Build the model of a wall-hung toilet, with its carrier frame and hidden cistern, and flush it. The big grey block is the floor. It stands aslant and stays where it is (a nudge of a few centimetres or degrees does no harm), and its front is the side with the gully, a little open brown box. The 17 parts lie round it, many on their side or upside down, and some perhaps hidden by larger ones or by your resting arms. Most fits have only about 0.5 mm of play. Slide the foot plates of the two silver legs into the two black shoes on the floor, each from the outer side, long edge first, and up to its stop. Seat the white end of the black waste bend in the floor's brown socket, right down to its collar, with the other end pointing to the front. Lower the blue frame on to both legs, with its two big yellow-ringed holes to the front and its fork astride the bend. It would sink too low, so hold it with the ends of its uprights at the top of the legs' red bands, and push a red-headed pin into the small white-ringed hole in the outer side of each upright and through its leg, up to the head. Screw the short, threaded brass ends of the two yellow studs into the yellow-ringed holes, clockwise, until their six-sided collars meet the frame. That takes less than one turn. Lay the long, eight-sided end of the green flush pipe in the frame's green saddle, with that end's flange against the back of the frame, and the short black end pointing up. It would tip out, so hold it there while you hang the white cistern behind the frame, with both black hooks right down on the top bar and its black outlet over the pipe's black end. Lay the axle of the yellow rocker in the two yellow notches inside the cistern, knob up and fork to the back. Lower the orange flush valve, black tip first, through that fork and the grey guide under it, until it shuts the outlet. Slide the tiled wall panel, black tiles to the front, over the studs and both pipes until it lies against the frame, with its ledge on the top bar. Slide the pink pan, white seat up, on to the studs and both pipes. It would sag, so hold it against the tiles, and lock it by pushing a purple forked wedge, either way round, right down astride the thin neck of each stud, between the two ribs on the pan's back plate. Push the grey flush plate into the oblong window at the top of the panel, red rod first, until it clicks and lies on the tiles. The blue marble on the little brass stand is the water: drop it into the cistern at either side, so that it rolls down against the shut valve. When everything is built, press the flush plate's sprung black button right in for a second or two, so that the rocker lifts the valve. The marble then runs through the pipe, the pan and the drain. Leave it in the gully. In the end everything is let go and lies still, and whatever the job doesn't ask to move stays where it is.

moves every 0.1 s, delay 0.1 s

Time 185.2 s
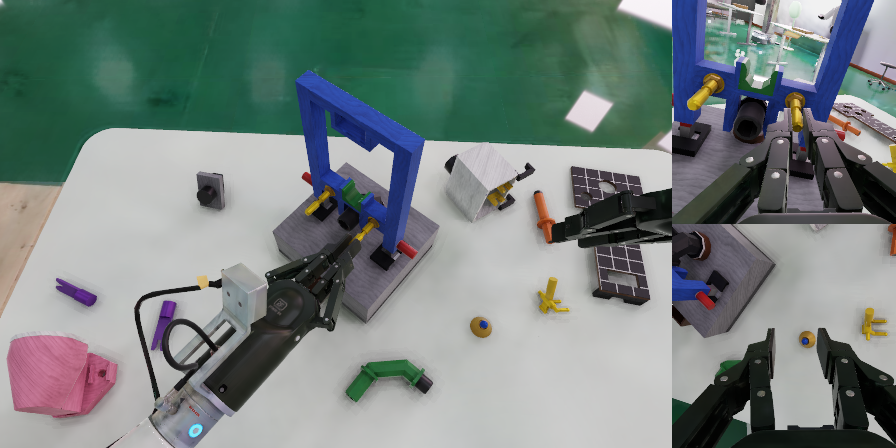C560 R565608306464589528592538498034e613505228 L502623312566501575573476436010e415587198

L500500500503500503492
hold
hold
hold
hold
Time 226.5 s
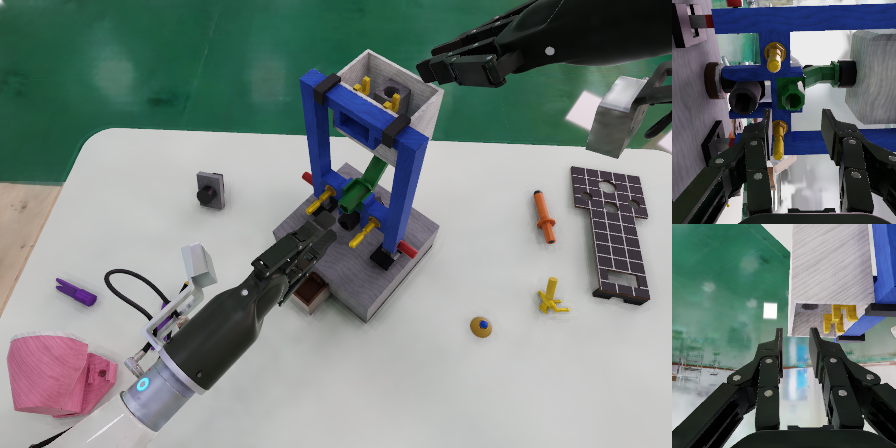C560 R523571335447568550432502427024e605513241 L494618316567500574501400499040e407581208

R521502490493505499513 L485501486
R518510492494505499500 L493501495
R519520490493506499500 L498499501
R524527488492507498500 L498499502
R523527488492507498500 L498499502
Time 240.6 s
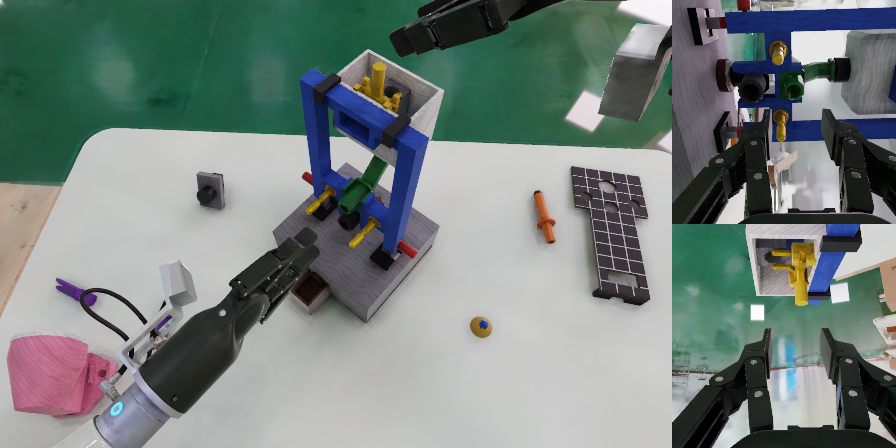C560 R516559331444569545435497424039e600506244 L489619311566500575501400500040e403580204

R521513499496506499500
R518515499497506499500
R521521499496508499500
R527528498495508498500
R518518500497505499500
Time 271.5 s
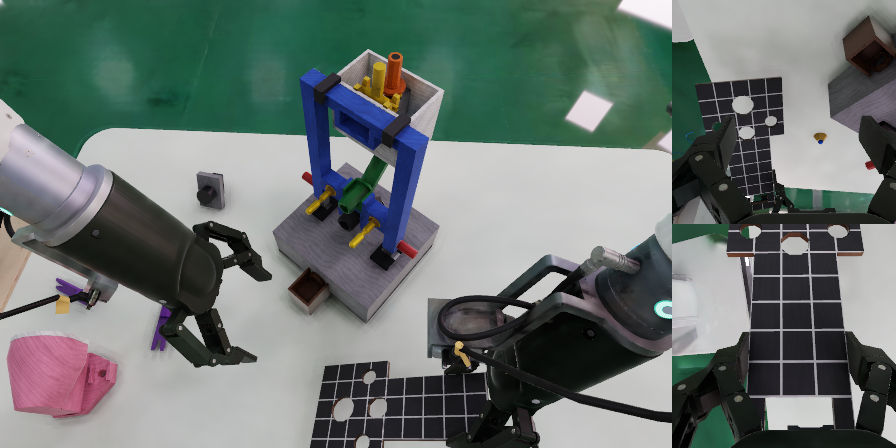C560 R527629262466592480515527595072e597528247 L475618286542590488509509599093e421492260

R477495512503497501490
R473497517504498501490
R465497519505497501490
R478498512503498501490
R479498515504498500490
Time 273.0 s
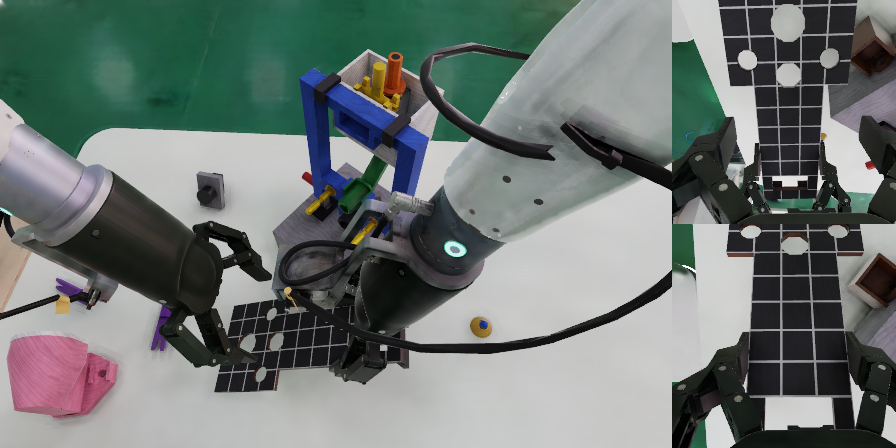C560 R496626282466594494509510599072e574523261 L475618286542590488509509599093e421492260

R489487505
R495495502
hold
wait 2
L504509499500500499500
L507517498
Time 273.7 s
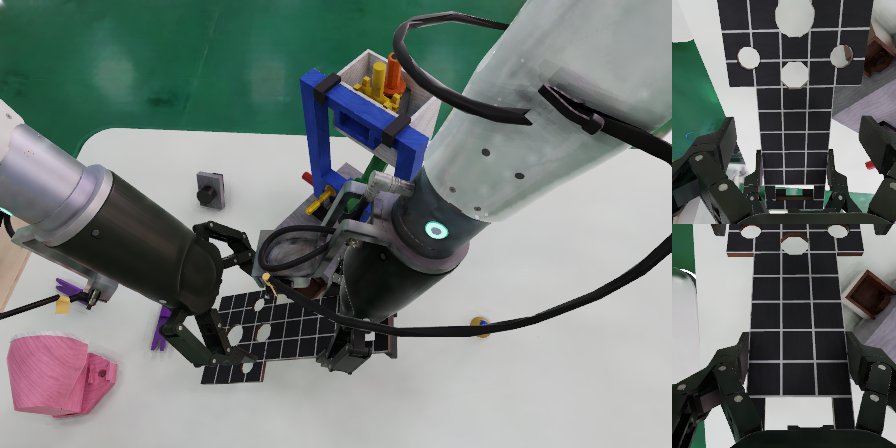C560 R493622284466594495509509599072e571521262 L475619286543590488509509599093e421492260

L506514496
L506512497500501499500
L507512498
L506512496
L505509497
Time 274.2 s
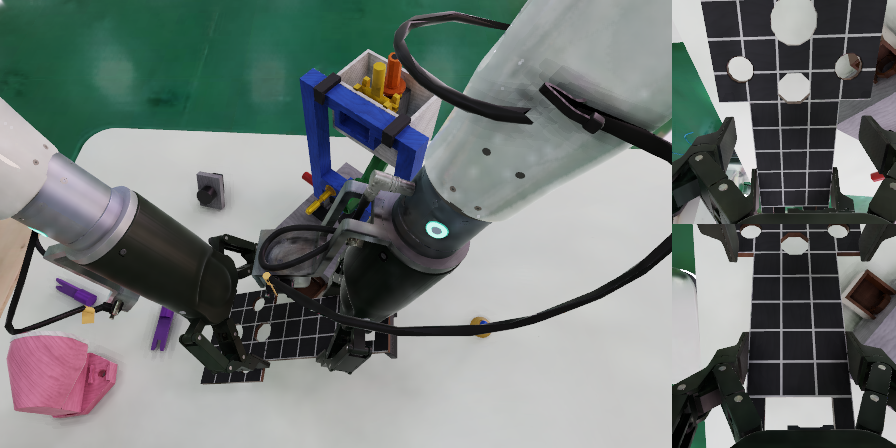C560 R493622284466594495509509599072e571521262 L478625285543589488509508599093e421496262

L504507499
L504507498
L504507499500500499500
L505507498
L504507499
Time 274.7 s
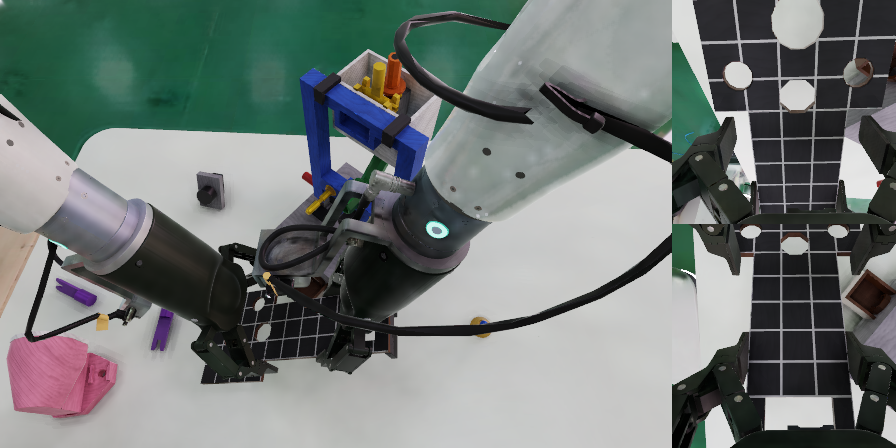C560 R493622284466594495509509599072e571521262 L480629284544589488510508599093e422499263

L503504499500500499466
L502501499500500500466
L501500500500500500475
L500500500500500500488
L500500500500500500488
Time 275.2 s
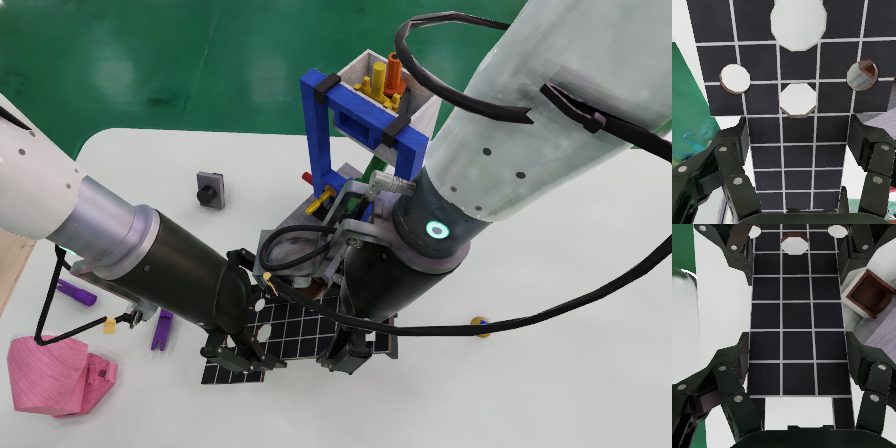C560 R493622284466594494509509599072e571521262 L481630284544589488510508599072e422500263

L500500500500500500488
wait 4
R500500500500500500522
R500500500500500500522
R500500500500500500517
hold
hold
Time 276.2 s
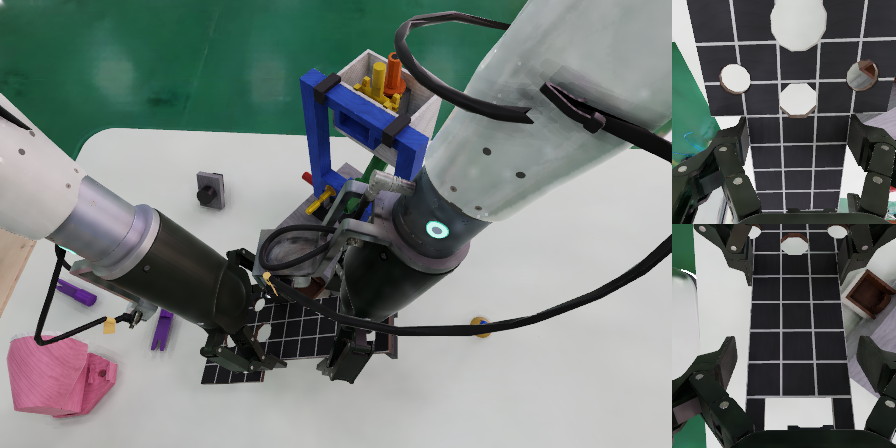C560 R493622284466594495509509599092e571520262 L481630284544589488510508599072e422500263

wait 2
R504489501
R508477501
R510469503
R512468503
R519472506500507499500
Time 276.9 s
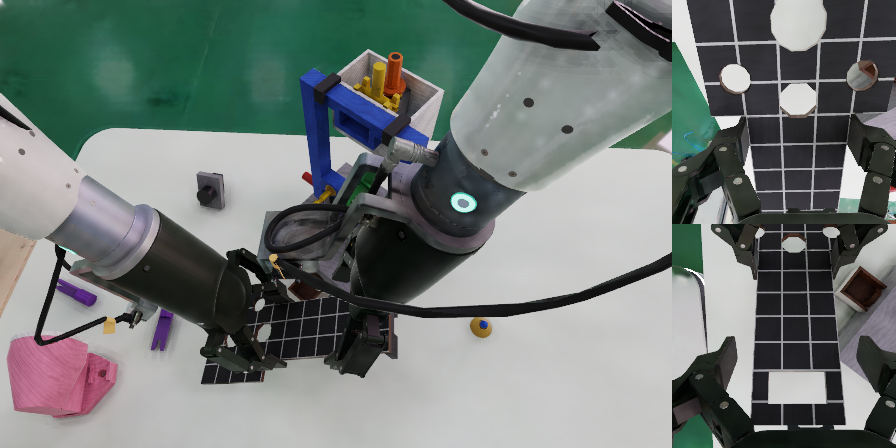C560 R496614284466594494509509599092e573516261 L481630284544589488510508599072e421500263

R526477508499513499500
R531482509498517500500e527480486 L501497503502496497490
R532486510498519501500e529482484 L502495507504493494490
R531487512498519501500 L502491513507489491490
R531488512498519501500 L503489517509486490490
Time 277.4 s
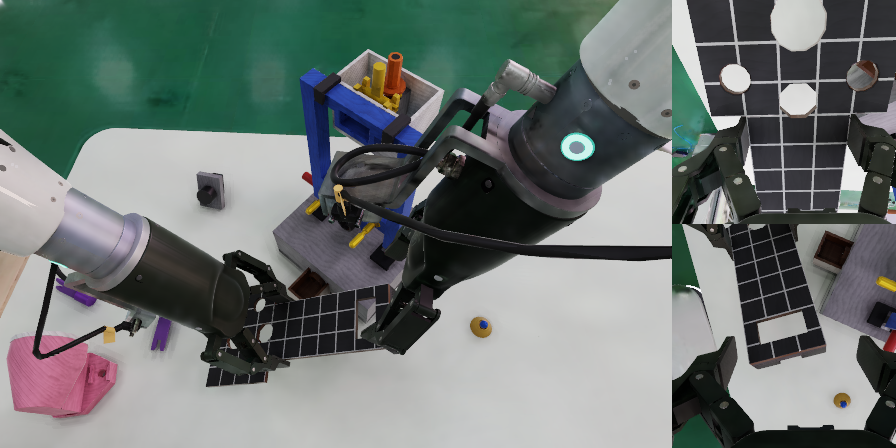C560 R509604288466594500534512593092e583507256 L482630285549587494504504600072e415500260

R532492510498519501500 L503487517506486487490
R533494510498519502500 L502486519504487484490
R532496510497519502500 L500490516504488483490
R532496510497520502500 L499493511504488483490
R531498509497519502500 L498494511504488484490
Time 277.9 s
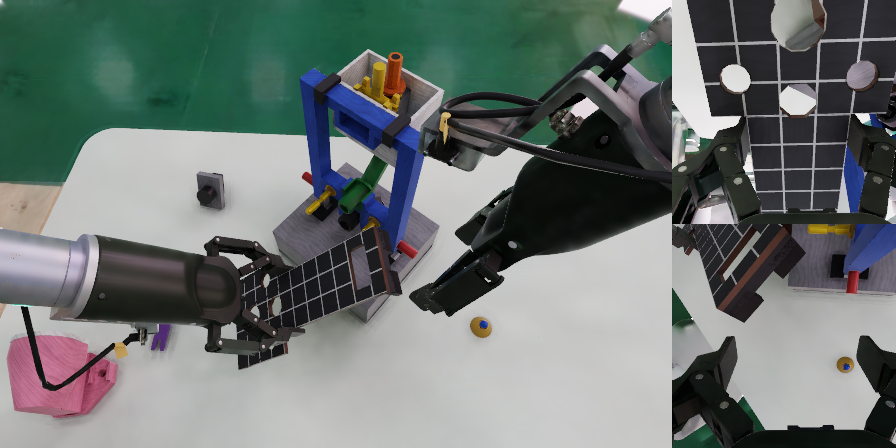C560 R525601294465593508563517575092e595505249 L485622294569571515485494599072e394510248

R532499510498519503500 L497495510504488484490e473540469
R532500510498519503500e520498481 L498496509504488485490
R533501510497519503500e518498481 L499497507503487485490
R530500510497519504500 L499497506504487486490
R530502511498520504500 L499499504504487486490
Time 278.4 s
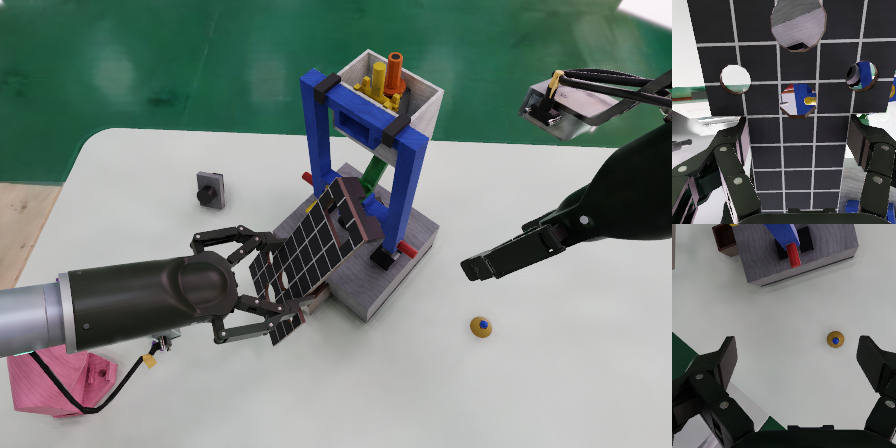C560 R540601298464592515584524549092e604505240 L486616302581546537464488593072e383530233

R531506509497519504500 L500500504504486486490
R532508509497518504500 L501501504503486486490
R532511508497519505500 L502501503502486486490
R531512508497519505500 L505498504502486487490
R531512508497519505500 L506496505502487486490
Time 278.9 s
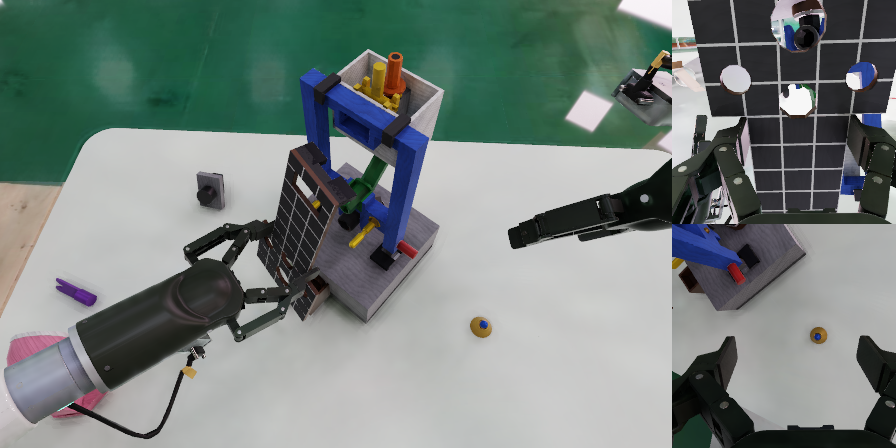C560 R556604304464590524593532518092e610509233 L486612308577522560441488580072e383550221

R527510507497517505500 L507496505502490486490
R519508504498511504500 L507497503501493490490
R509505500499505502500 L510497507502495491490
R501502499 L510497511503496492490
L512497510503497492490
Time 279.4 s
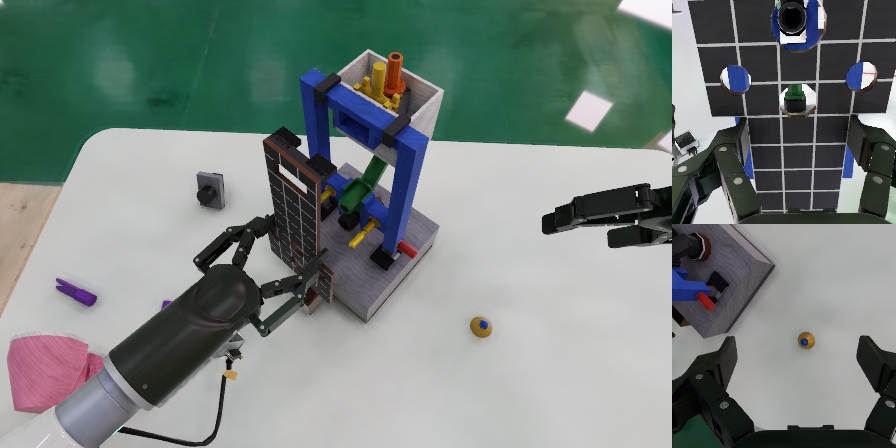C560 R565607306464589528592538498092e614512228 L488610312569506572428497569072e391565216

L509496505502499495490
L508498503
L506499504
L506500506
L507500506
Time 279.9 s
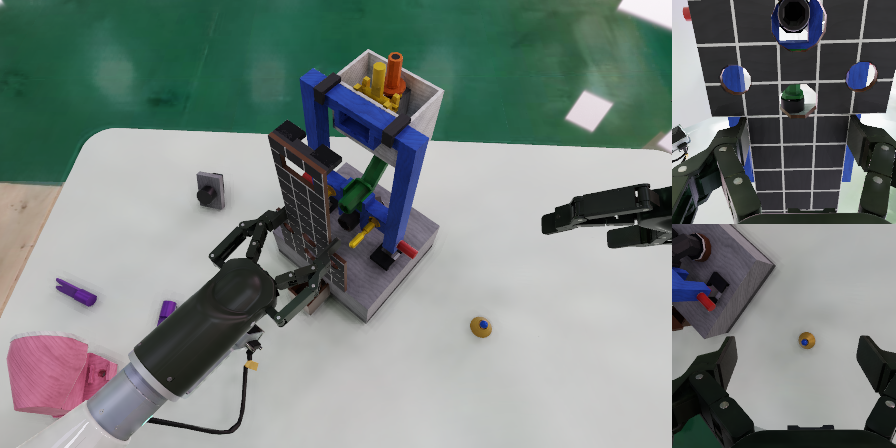C560 R565607306464589528592538498092e614512228 L491610315568501573427499568072e397570217

L507500506
L507500505
L505499503e505505499
L504499501
hold
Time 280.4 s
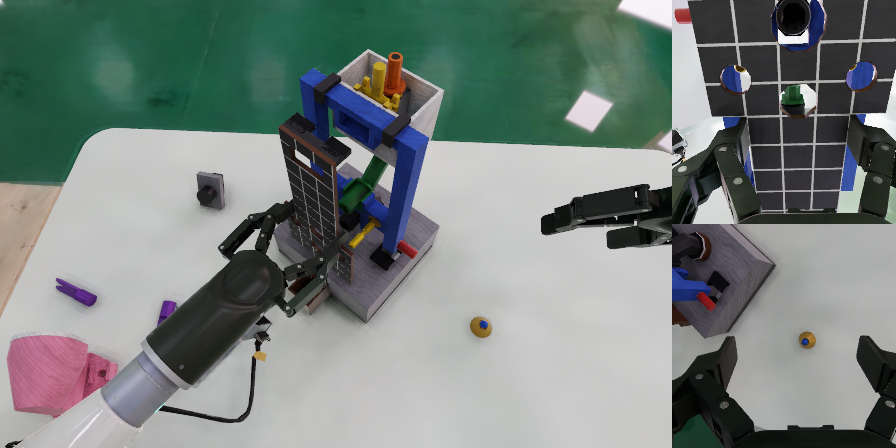C560 R565608306464589528592538498092e614512228 L493611318568501573427499568072e399572218

L502501499
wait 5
L502499502
L504500504
L504500504500499499490
L504499505
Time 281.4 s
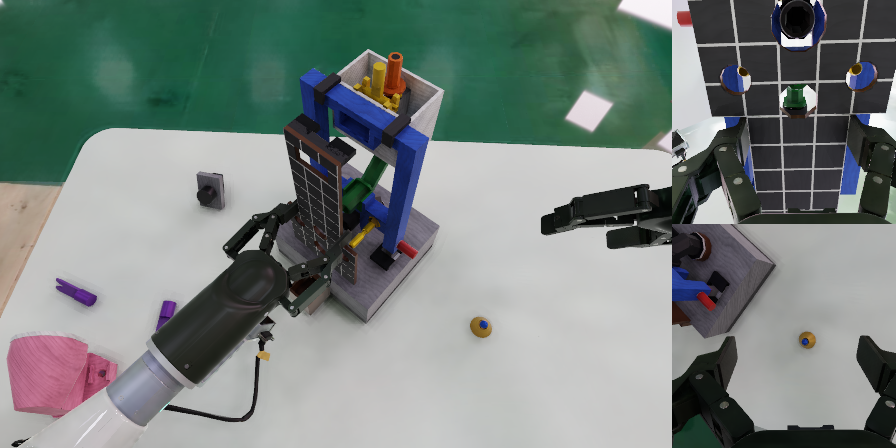C560 R565608306464589528592538498092e614512228 L494611318568501573427500568072e400573218

L505500505
L503500504
L503498506
L504499507
L504498506
